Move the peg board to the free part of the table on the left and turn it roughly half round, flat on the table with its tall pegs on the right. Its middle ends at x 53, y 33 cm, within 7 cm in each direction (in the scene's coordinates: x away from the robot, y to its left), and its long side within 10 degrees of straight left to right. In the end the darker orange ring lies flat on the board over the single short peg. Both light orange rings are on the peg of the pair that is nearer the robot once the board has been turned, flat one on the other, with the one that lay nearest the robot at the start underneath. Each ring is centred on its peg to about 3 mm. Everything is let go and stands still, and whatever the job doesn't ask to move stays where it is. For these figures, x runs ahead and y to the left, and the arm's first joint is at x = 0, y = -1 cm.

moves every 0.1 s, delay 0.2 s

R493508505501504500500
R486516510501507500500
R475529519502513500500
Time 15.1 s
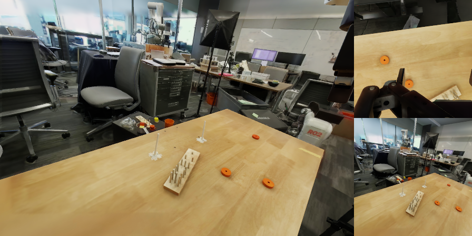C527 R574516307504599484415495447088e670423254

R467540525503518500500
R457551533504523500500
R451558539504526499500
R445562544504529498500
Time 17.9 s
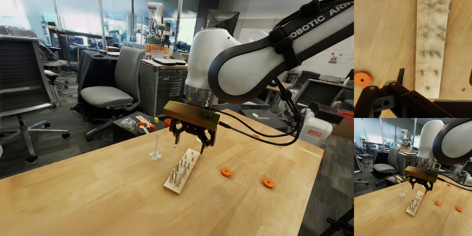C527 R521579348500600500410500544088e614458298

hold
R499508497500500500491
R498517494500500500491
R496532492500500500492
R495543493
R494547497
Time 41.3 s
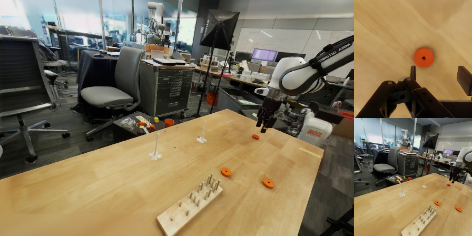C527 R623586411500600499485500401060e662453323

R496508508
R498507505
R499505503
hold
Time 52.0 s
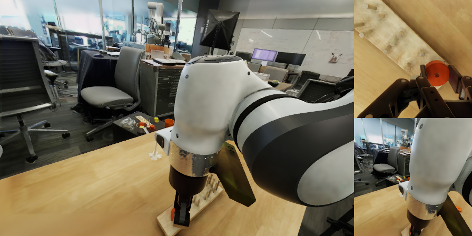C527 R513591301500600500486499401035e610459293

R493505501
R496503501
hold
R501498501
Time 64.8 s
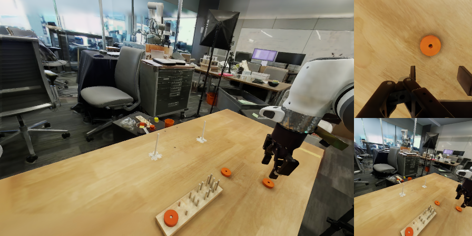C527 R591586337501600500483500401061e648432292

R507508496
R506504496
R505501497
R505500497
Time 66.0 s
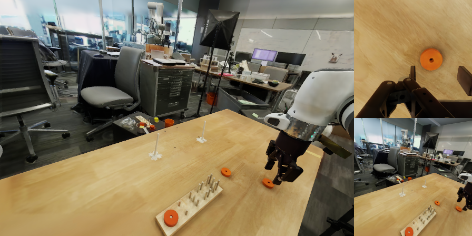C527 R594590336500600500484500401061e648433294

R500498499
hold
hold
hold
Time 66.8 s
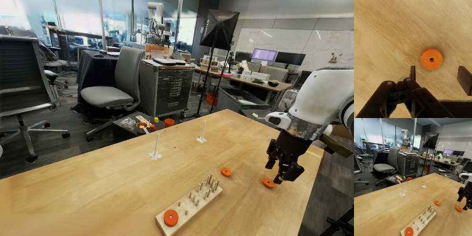C527 R594589336500600501484501401061e648433294

hold
R502508501
R504516502
R504524502
R503530502
R499530501
R496528501
R493520502
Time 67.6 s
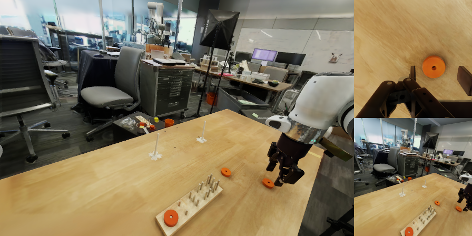C527 R597594336501600500484501401061e647435296

R492513504
R492509505
R492507506
R493506506
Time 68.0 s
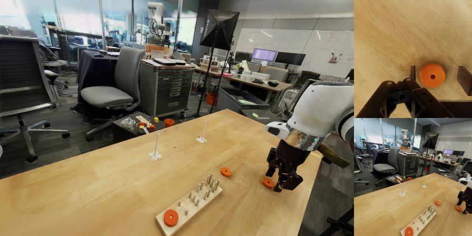C527 R597597335501600500484500401061e646437299

R493506506
R494507504500500501460
R496506502500501501460
R498504501499501500460
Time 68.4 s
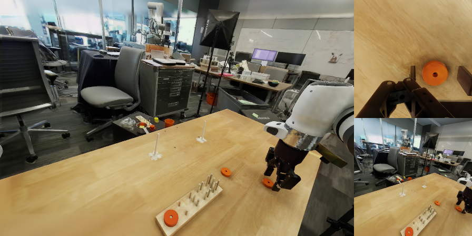C527 R596598336500600500484500401058e645438300

R500502501500500500460
R500499501500500500463
R501499499500500500465
R501499499500500500465
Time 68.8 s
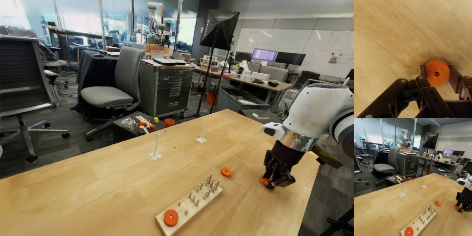C527 R595599337500600500483500401035e644439301

R501499499500500500465
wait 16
R501487499
R501475500
R495457498
R491442496
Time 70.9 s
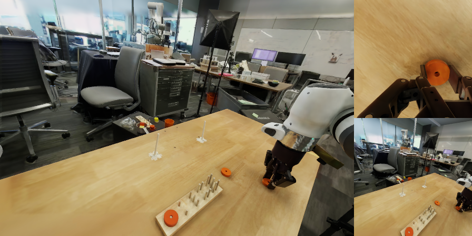C527 R595598336499600500483500401035e645437299

R470444486
R451451476
R432469467
R418484463
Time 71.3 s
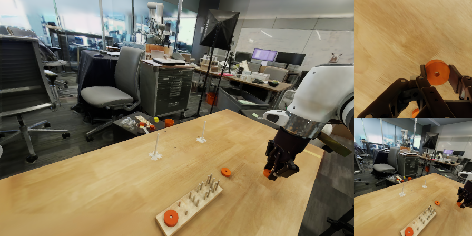C527 R587584334499600501483501401035e648432290

R409495463
R406502465497501498490
R404506468497501498490
R402509470497501498490
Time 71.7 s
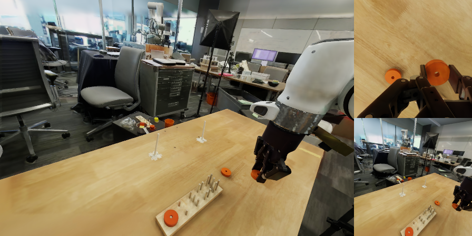C527 R564577321498600502484502401035e642432286

R404511471498501498490
R406511473498501498490
R418518478
R429524484
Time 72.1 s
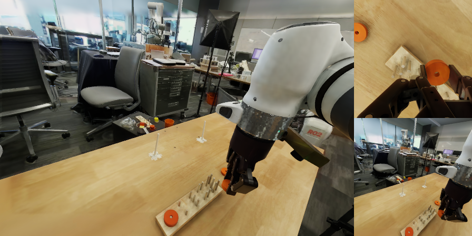C527 R538577309498600501484501401035e631439289

R450532493
R467537500
R481533505
R488526507
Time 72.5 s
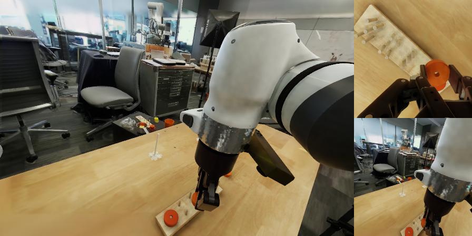C527 R522582303498600500484499401035e620447291

R490518507
R490513506
R490510505
R490509504
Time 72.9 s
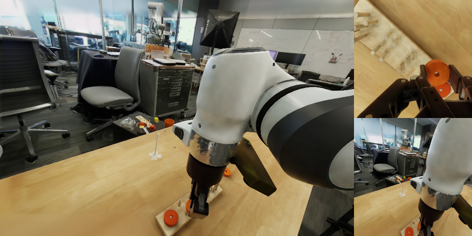C527 R522588304500600499484499401035e616452293

R491508503
R491508503
R492508504
R492508504
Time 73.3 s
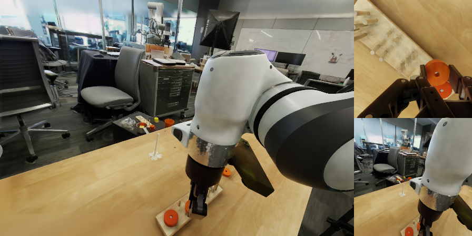C527 R522589304500600499484499401035e616453293

R493507503
R494505502
R497503501
hold
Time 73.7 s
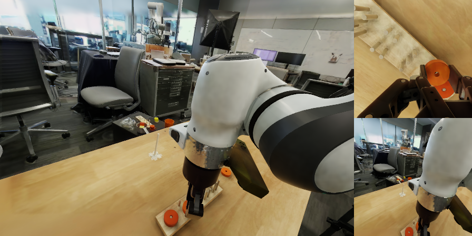C527 R520590304500600500483500401035e615454293

hold
R502498500
R502498500
R503498500
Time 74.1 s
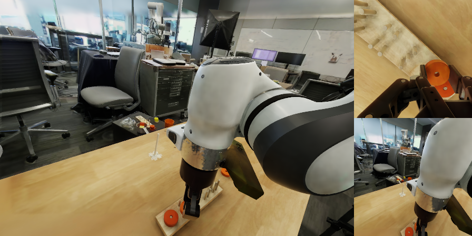C527 R519591305500600500483500401035e614455293

R503498500
R503498500
R502498500
R502498500
R501497500
R501497500
R501498500
R501498499
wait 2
R501500498
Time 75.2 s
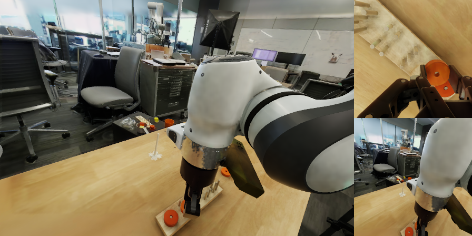C527 R519590305500600500483500401035e614455293

R501501499
R501501499
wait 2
R502501499
R502502498
R502502498
R501502499
R500502500
R499503500
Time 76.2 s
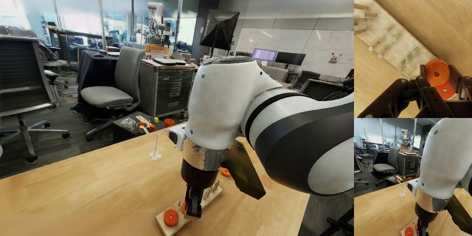C527 R520591304501600500483500401035e614455293

R498504500
R498505501
R497505501
R496505501
R496505501
R495505502
R495506502
R494506502
R494506502
R493506502
R493506502
R493506502
R493506502
R493506502
R493506502
R493506502
R494506502
R495506502
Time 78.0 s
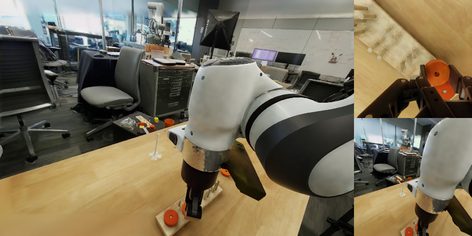C527 R520591304501600500483500401035e614455293

R496506501
R497505501
R497501501
R498497501
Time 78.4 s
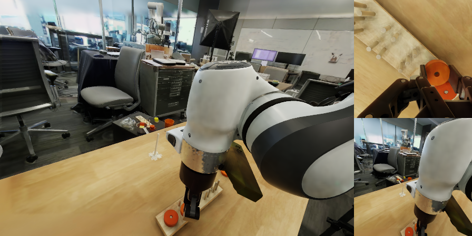C527 R519594304501600500483500401035e613456294

R499495500
R500495500
R501496499
R502497499
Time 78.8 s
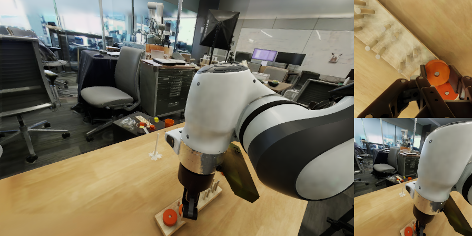C527 R518594305500600500483500401035e612457294

R502497499
R502497500
R502497500
R503498499
R503499499
R503499499
R504500499
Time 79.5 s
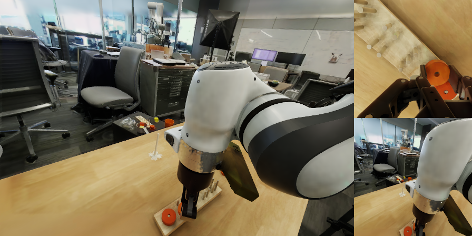C527 R518593305499600500483500401035e612457294

R504500499
R503500499
R502500499
R502502500
R501505500
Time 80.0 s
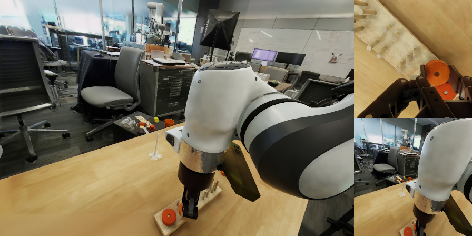C527 R518593305500600500483500401035e613457294

R501507500
R500508500
R499510501
R498511501
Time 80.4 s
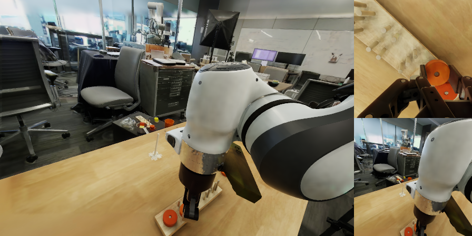C527 R519593304500600500483500401035e613457294

R497511502
R496510502
R495509502
R495509502
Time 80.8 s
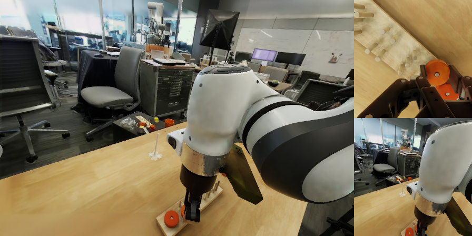C527 R520594304501600500483500401035e613457294

R495508502500500501514
R495507502500500501512
R495505501500500501512
R495502501500500501506
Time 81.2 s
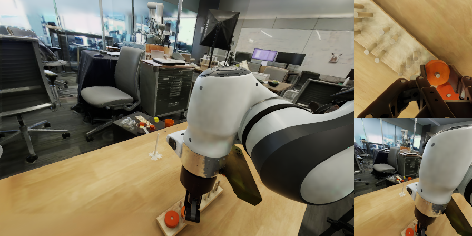C527 R520595304500600500483500401042e612457294

R495500501
R496499501
R497499501
hold
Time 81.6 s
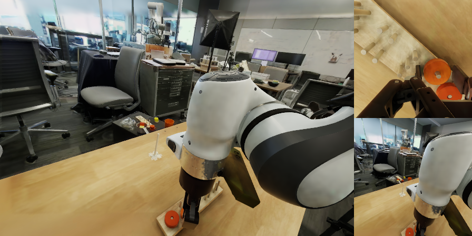C527 R519596304499600500483500401047e612458294

hold
hold
hold
hold
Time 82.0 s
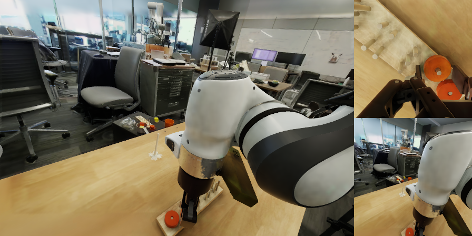C527 R518596305499600500483500401047e612458294

hold
R501488500
R501476500
R504462502
R508451502
R525452515499500498513
R542457528498500498513
R562472544497499498511
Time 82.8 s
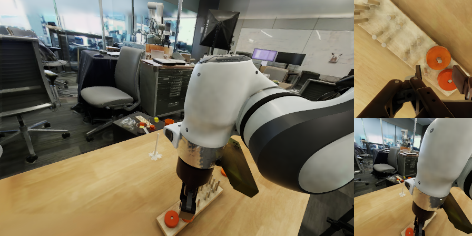C527 R517587307499600502483502402050e615454294

R577484553497498499500
R584492556497497499500
R583494555497497501500
R576498548497497502500
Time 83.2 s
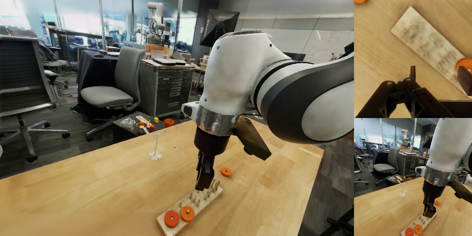C527 R533581325501600502482503402061e624447296

R568502543497497502500
R554510530498498502500
R541517520498498502500
R525518507498498502500
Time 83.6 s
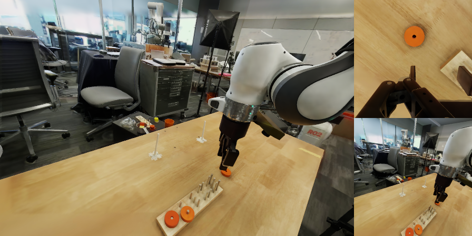C527 R553583343502600501483502402061e633444301

R514518499498497502500
R506512495498497502500
R504507495499498502500
R503503496499498502500
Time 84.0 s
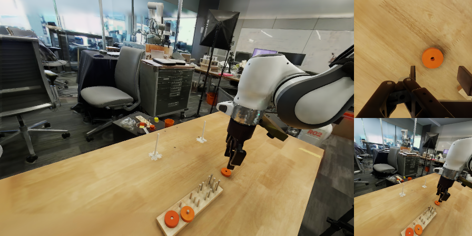C527 R558589345502600500483501401061e634445303

R503501498500498502500
R503500498500498502500
R504500498500498502500
R504500497
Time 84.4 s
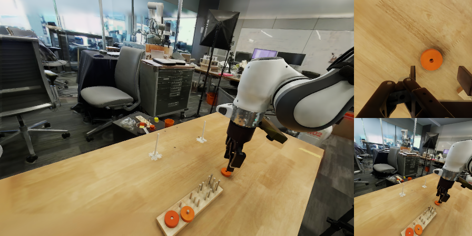C527 R558589345501600500483500401061e634445303

R504499498
R504498499
R503497500
R502496500
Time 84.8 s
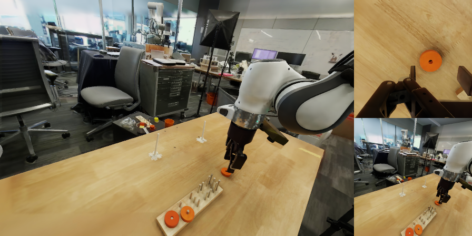C527 R559590345500600500485500401061e634445303

R501496499
R500497498
R499498498
R499500497
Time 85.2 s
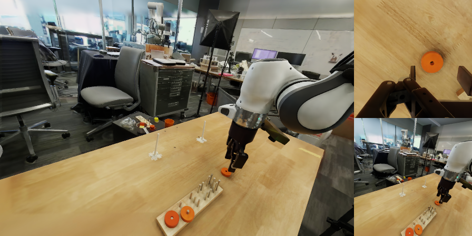C527 R560589345500600501485501401061e635445303

R499500498
R499501498
hold
hold
